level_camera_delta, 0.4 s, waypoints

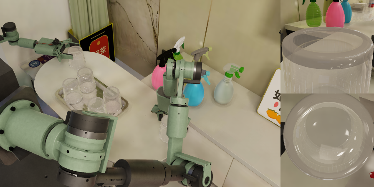R 121 966 771, 8 99 15, 88 0 -47, 73. L -308 961 1204, 97 1 -24, -24 0 -97, 74. Camera 1044, 0 72 69, 100 0 0

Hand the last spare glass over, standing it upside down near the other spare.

R499491499500500500480 L500500500500500500501
